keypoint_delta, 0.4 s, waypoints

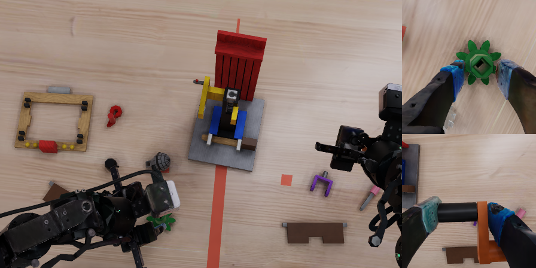R 232 748 252, -7 83 55, 98 16 -13, 40. L -72 875 162, 49 86 16, 31 0 -95, 28. Camera 909, 0 94 33, 100 0 0

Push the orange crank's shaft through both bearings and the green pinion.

R454505490566503504488478525 L500500500502500496499500504
